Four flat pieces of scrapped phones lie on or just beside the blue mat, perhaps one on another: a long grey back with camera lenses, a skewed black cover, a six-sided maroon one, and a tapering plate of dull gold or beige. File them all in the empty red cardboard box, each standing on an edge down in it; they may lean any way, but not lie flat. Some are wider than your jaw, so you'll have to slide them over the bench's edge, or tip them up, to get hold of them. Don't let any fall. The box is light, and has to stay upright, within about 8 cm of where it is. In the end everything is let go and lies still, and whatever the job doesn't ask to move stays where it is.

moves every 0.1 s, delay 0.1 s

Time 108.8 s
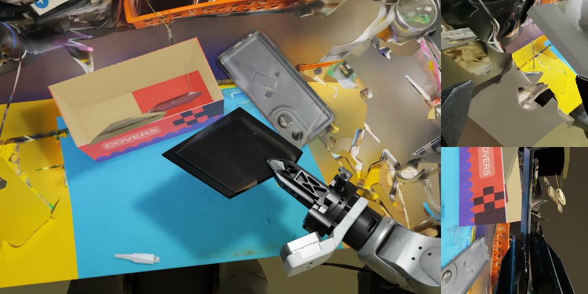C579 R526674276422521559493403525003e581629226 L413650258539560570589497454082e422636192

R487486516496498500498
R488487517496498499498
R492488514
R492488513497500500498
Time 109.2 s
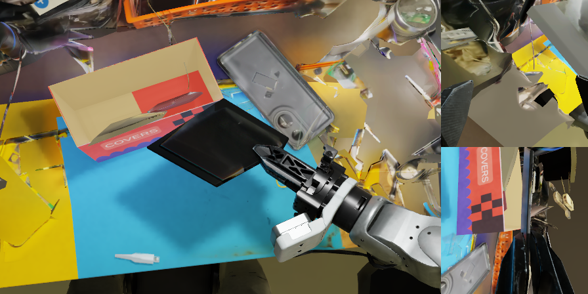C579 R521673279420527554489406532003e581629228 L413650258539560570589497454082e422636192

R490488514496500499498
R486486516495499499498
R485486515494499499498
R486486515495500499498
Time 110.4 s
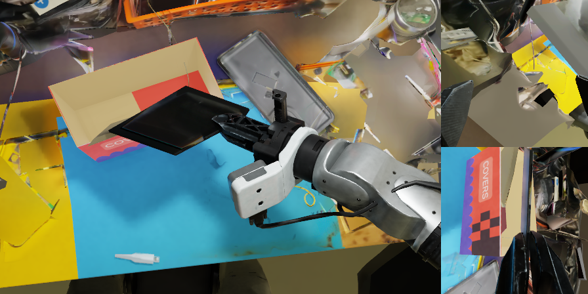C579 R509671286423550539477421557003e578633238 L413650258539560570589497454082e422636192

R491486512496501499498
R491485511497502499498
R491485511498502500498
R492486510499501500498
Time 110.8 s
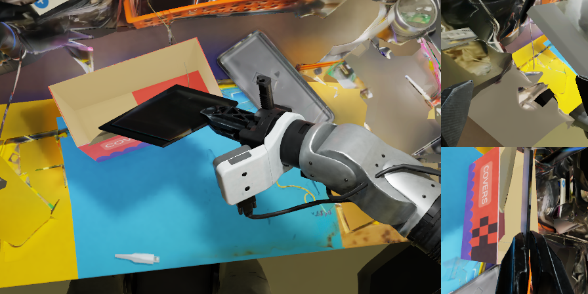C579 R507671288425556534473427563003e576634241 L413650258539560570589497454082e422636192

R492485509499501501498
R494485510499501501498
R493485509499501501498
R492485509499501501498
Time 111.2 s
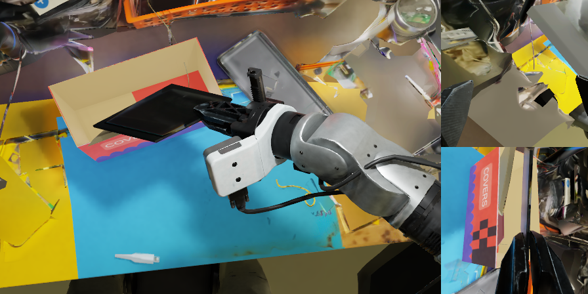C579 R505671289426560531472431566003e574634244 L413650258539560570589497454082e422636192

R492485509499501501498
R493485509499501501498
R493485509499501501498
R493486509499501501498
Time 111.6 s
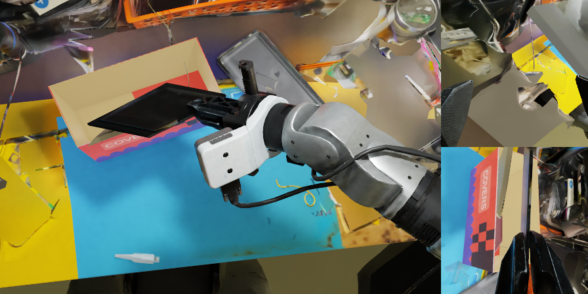C579 R503670290428563529470434569003e573634246 L413650258539560570589497454082e422636192

R493486509499501501498
R493486508499501501498
R492485508499501501498
R493485507
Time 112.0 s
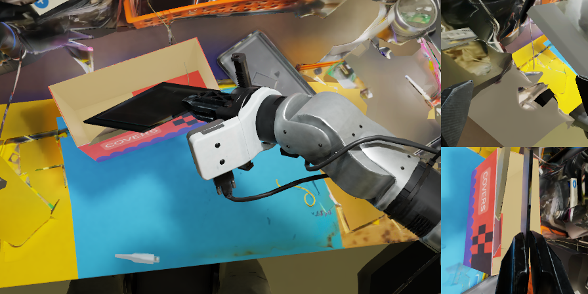C579 R502670291429566526469438572003e571634249 L413650258539560570589497454082e422636192

R495485507
R496486506502500503498
R496485506502500503498
R495485505503500503498
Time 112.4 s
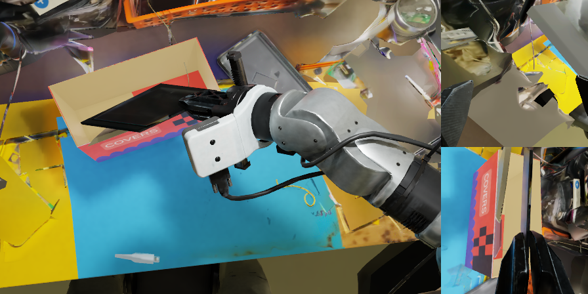C579 R501670290430567524468440573003e570634250 L413650258539560570589497454082e422636192

R495484505503500503498
R497487505502501503498
R498491504
R499496502
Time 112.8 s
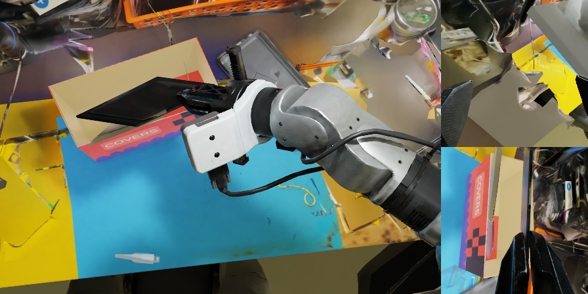C579 R500667292428565526469438572003e570634250 L413650258539560570589497454082e422636192

R499498501
hold
hold
hold
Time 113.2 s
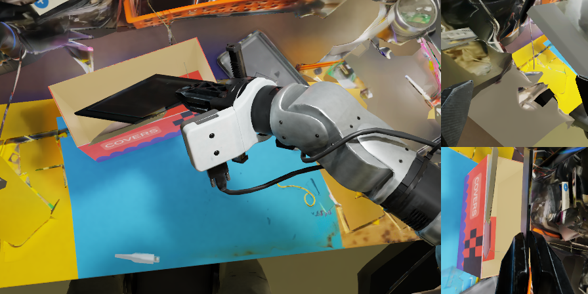C579 R500667292428564526470437572003e570633250 L413650258539560570589497454082e422636192

hold
R498505502497501496498
R496511504494501492498
R497515505492502490498
R499518506490504489498
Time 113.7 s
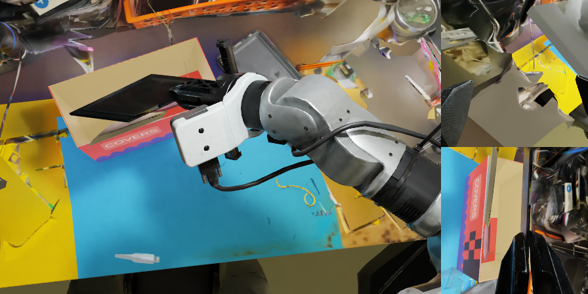C579 R498668293431568524467441574003e567633253 L413650258539560570589497454082e422636192

R499518507489504488498
R499517506490504489498
R501518507490504489498
R501518507490504488498
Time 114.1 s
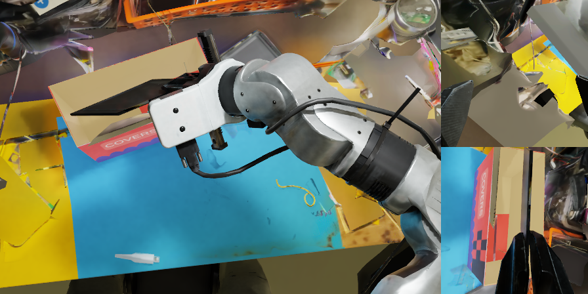C579 R496673295440579517463455581003e561633258 L413650258539560570589497454082e422636192

R499517507491503489498
R500516507492504489498
R501516507492504489498
R501515507492504489498
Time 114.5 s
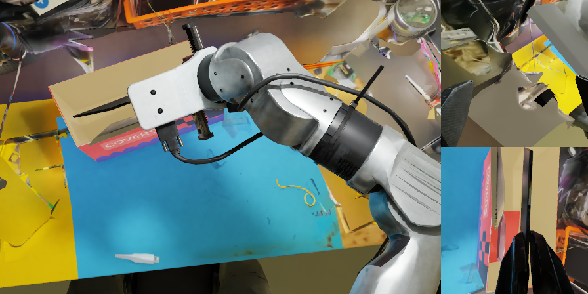C579 R494678296450586508461469587003e553633262 L413650258539560570589497454082e422636192

R503511506495503491498
R504510506496502493498
R503511506496502493498
R501511506497501493498
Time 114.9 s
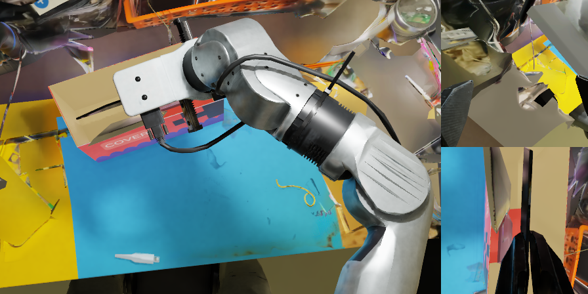C579 R493682298458591502461480590003e547634265 L413650258539560570589497454082e422636192

R502510506498501493498
R503509505498501494498
R503508505498501494498
R503507505498501494498
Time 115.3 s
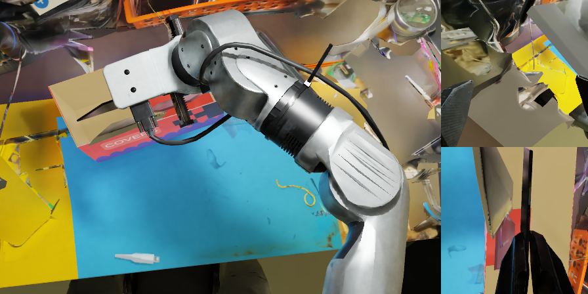C579 R492685298462593498461487591003e542635266 L413650258539560570589497454082e422636192

R504505504500501495498
R505505504501500497498
R505505503
R504507503501500497498
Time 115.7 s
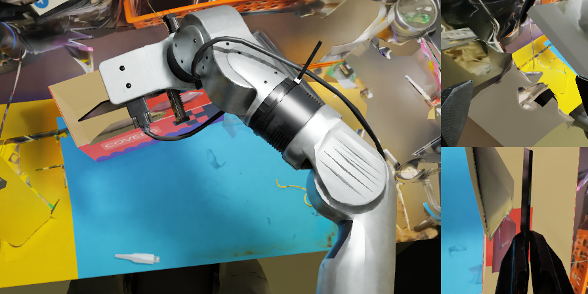C579 R492686299465593496462489592003e539635266 L413650258539560570589497454082e422636192

R504509502
R504509502
R505509502
R504509502
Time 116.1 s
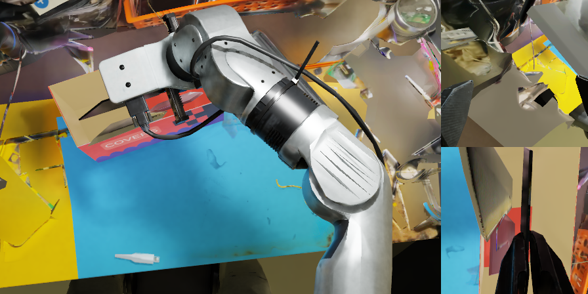C579 R492688300465594496462490592003e538636266 L413650258539560570589497454082e422636192

R504509502
R504509502
R504509502
R504508501500500497498
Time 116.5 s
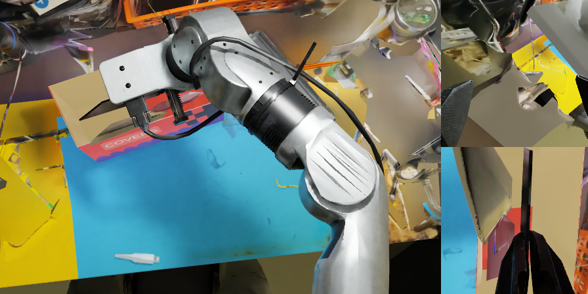C579 R492690300465594496462490592003e538637266 L413650258539560570589497454082e422636192

R504506501
R505504501
R505504501
R505504501
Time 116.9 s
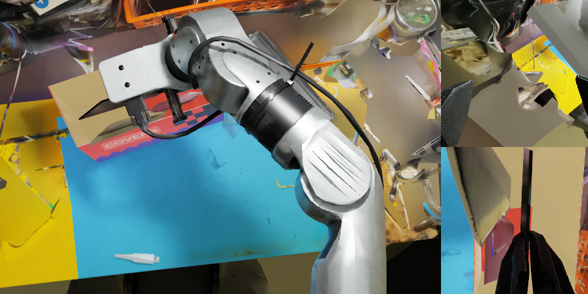C579 R491690300465594496463490592003e537638266 L413650258539560570589497454082e422636192

R505504501
R503503500
R502501500
hold
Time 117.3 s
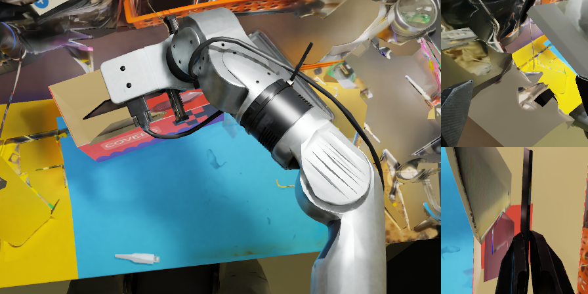C579 R492691301467594497462490592003e537638266 L413650258539560570589497454082e422636192

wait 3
R501501498
R502502495
R502502495
R500501497
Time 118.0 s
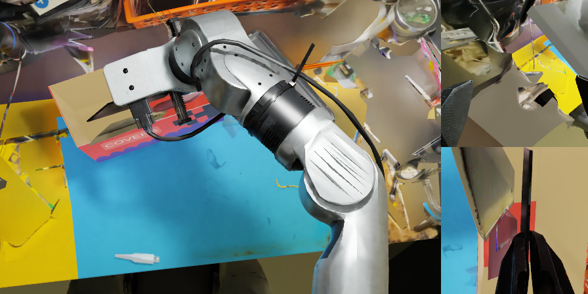C579 R493692300468595497462491592003e538638266 L413650258539560570589497454082e422636192

R499500499500500500514
R500500500500500500511
R500500500500500500506
hold
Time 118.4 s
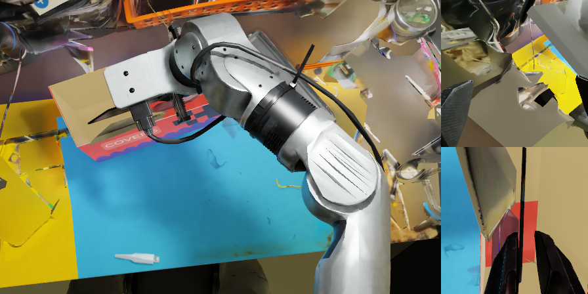C579 R494692299468595497462491592013e538638266 L413650258539560570589497454082e422636192

hold
hold
R500482498
R501464497
R503468497500507505500
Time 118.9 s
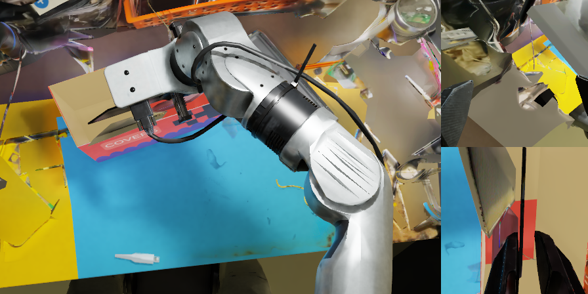C579 R494689300469595498462490592013e540637266 L413650258539560570589497454082e422636192

R503483497500514510500
R505493497500519512523
R504494498500520512523
R505494499501521512540
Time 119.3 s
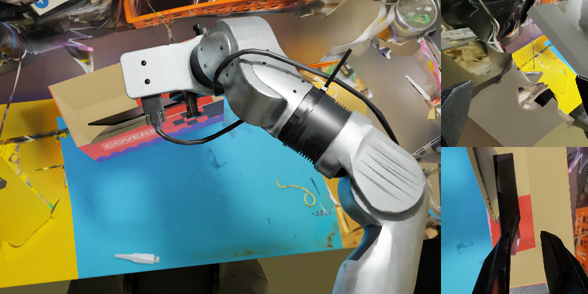C579 R497683299461592505480487597028e548634264 L413650258539560570589497454082e422636192

R507494500501521512540
R509494500501520512534
R510494500502520512516
R511495500502519511505e519519487
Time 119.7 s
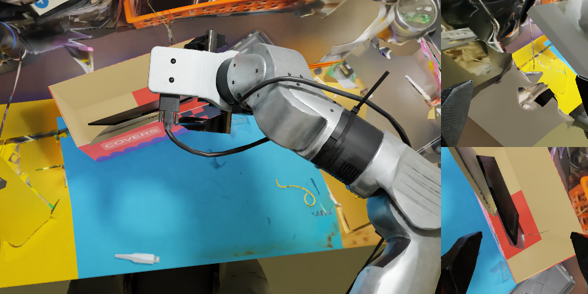C579 R502683300452586517508484598079e556637261 L413650258539560570589497454082e422636192

R511496501502518510500e516520487
R509494503503514508500
R510495504503512506500
R511498502502510505500
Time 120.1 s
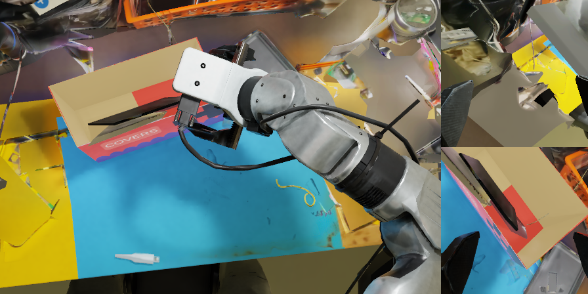C579 R506684300449581529529485594081e562644256 L413650258539560570589497454082e422636192

R513501502502511505500
R514501502502511505500
R508499501502507504500
R508499502501505503500
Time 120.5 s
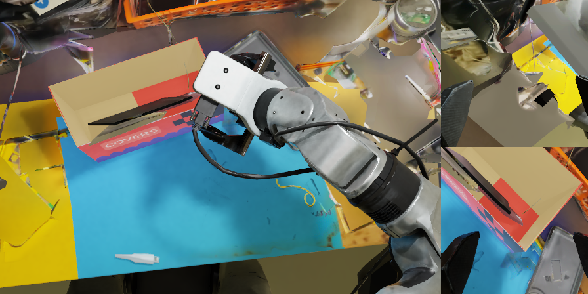C579 R511685300450579536542485590081e565647252 L413650258539560570589497454082e422636192

R510501501501505502500
R514504501501506502500
R513504501501506502500
R513504501502506502500
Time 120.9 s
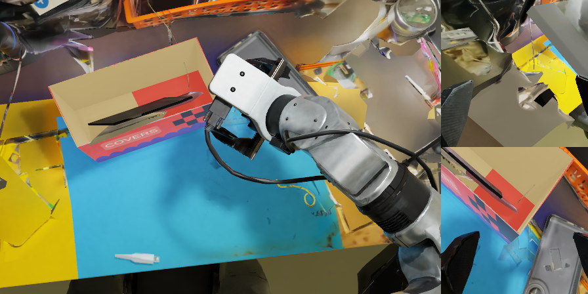C579 R516688300452578540548486586081e568648249 L413650258539560570589497454082e422636192

R513504501502506502500
R513504501502506502500
R510502502501505502500
R511503502501505502500
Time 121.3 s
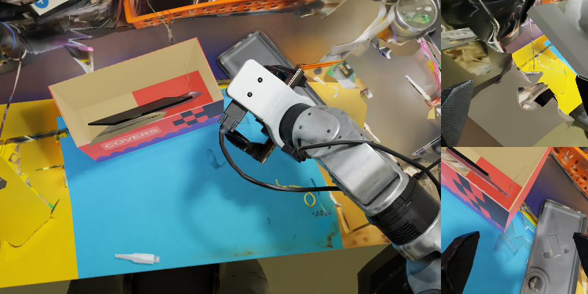C579 R521690299454577544555486582081e570650245 L413650258539560570589497454082e422636192

R512504502501505502500
R515506502502506502500
R515505503502506502500
R515505503502506502500
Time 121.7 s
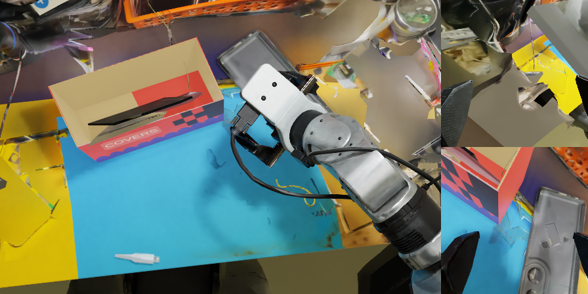C579 R525693299455577546560487579081e572651242 L413650258539560570589497454082e422636192

R515505504502505501500
R515505504502505501500
R515505504503505501500
R511503503502504501500
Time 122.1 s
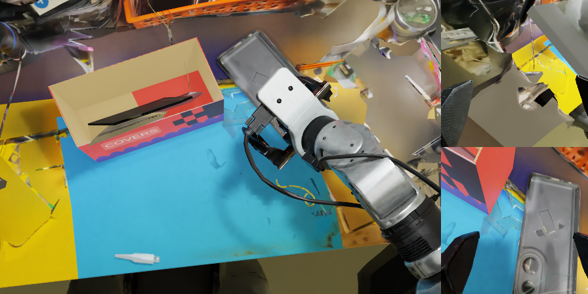C579 R530696299457576549565488575081e573652239 L413650258539560570589497454082e422636192

R509503504503504501500
R509504506504503501500
R509505506504503501500
R506504506504502502500
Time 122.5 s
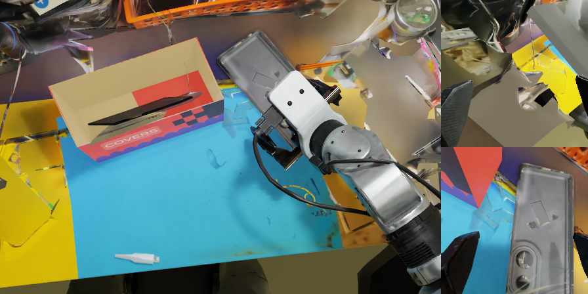C579 R533698300459574553568487572081e574653237 L413650258539560570589497454082e422636192

R505505504503502502500
R505504504503502502500
R505503503502502501500
R504503503502501501500
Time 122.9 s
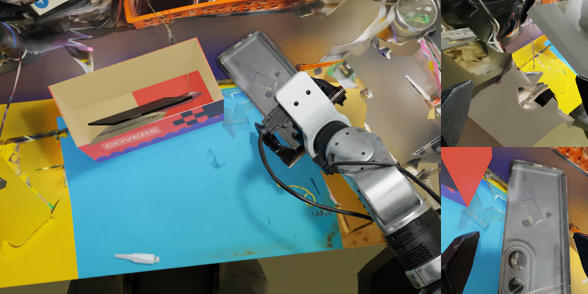C579 R535700302459572556570486570081e574655236 L413650258539560570589497454082e422636192

R504503503502501501500e498508495
R504503502502501502500e498508495
R505502503502502501500
R505501504503502501500
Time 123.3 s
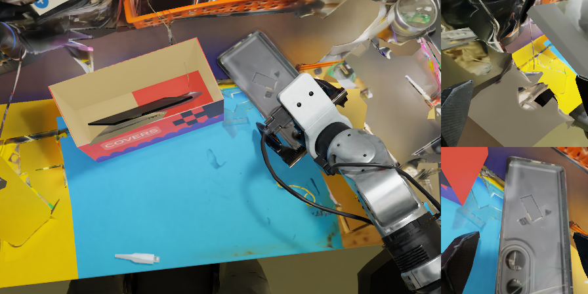C579 R536702302459571558572486568081e573657235 L413650258539560570589497454082e422636192

R504502503
R504503502
R504503502502501501500
R503504501
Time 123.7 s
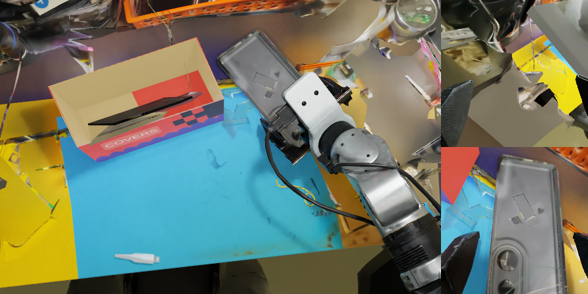C579 R538703304459569560573485567081e573657234 L413650258539560570589497454082e422636192

R503503501502501501500
R504502501
R502502500
hold
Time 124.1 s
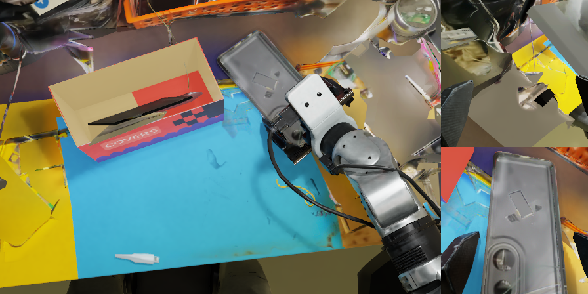C579 R539704304459568561574485566081e572658234 L413650258539560570589497454082e422636192

hold
hold
hold
hold
hold
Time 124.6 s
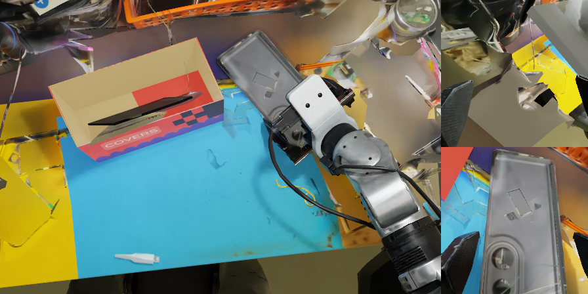C579 R539705304459568561574485566081e572658233 L413650258539560570589497454082e422636192

hold
hold
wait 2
R498502502501501501500
R496504504
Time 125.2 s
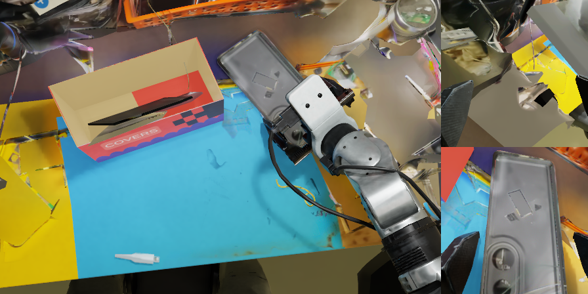C579 R539704304459567562574485566081e572659233 L413650258539560570589497454082e422636192

R496506506
R498506505
R497505505501500499500
R497504504
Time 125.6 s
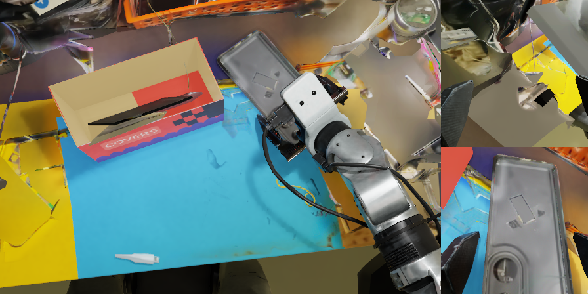C579 R537706306459566563574485565081e571660234 L413650258539560570589497454082e422636192

R498504504
R498504504
R498504504
R498504504
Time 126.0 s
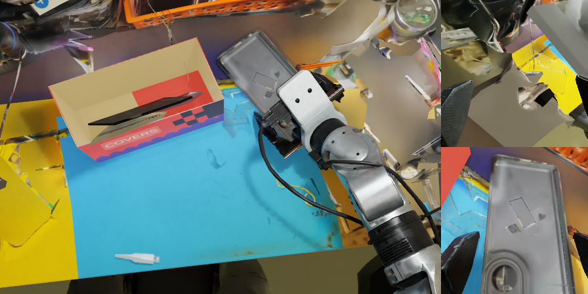C579 R536707307459566563575484565081e569661235 L413650258539560570589497454082e422636192

R498503504
R500502504
R502502504
R502501503500500500500
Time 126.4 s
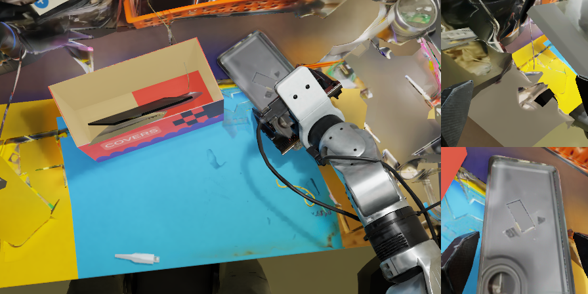C579 R536708308459566563575484565081e568662236 L413650258539560570589497454082e422636192

R501502503497500504500
R501503502495500506500
R502504503493500508500
R503504502492500508500
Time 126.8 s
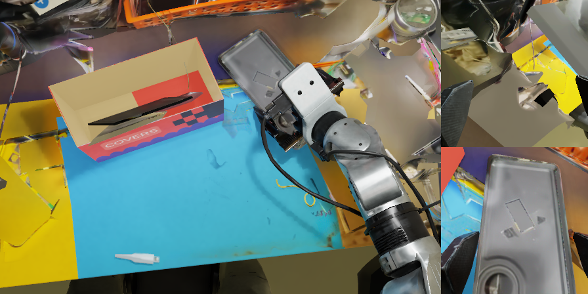C579 R536709309456566561575489566081e568662238 L413650258539560570589497454082e422636192

R502503502494500506500
R502501501497501503500
hold
hold
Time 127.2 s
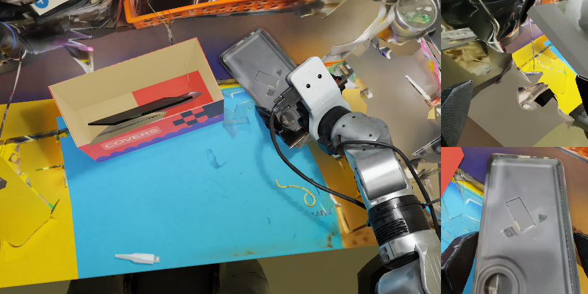C579 R537710309451566557575498566081e567662239 L413650258539560570589497454082e422636192

hold
R500500500500501500494
R500500500500500500494
R500500500500500500489
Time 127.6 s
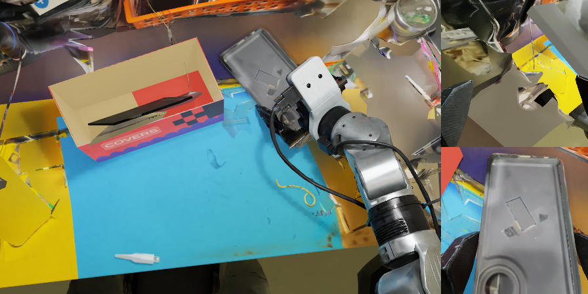C579 R537710309452566557575498566080e567662239 L413650258539560570589497454082e422636192

R500500500500500500494
R500500500500500500489
R500500500500500500494
R500500500500500500494
